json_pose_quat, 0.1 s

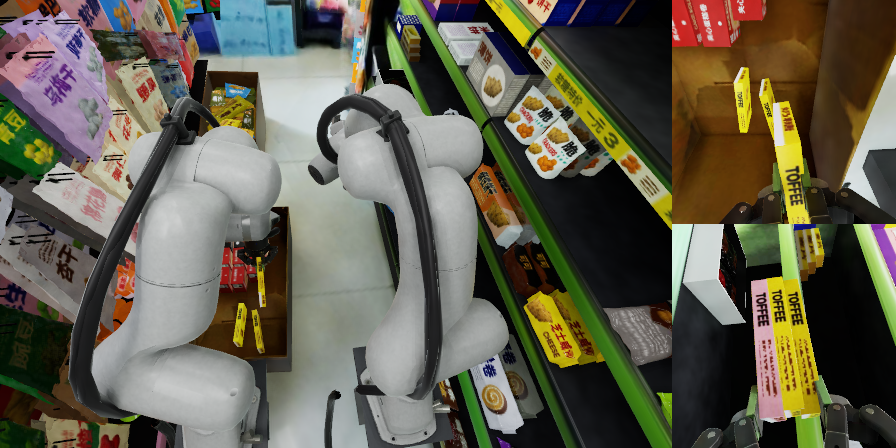R 734 -313 673, 67 -74 -5, 6 -2 100, 50. L 405 142 342, -31 4 -95, 5 -100 -6, 18. Camera -103 11 1383, 53 -13 -84, -14 -99 6
{"right": {"position": [0.734, -0.313, 0.673], "rotation": [0.647, 0.673, 0.271, 0.237], "gripper": 0.050}, "left": {"position": [0.405, 0.142, 0.342], "rotation": [0.027, -0.987, -0.031, 0.156], "gripper": 0.018}}

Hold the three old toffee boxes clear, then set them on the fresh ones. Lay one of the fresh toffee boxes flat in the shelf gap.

{"right": {"position": [0.718, -0.302, 0.701], "rotation": [0.639, 0.664, 0.291, 0.256], "gripper": 0.010}, "left": {"position": [0.421, 0.114, 0.365], "rotation": [-0.017, -0.984, -0.040, 0.173], "gripper": 0.000}}
